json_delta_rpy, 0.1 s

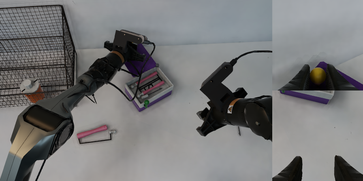R 281 -202 186, 45 20 -87, 62 -77 15, 34. L 605 -30 75, 80 -43 -42, -47 -88 0, 16. Camera 10 -6 783, 49 -3 -87, -6 -100 0

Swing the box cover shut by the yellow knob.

{"right": {"grip": 0.33}, "left": {"position": {"x": -7.1, "y": 6.3, "z": -1.2}, "grip": 0.11}}
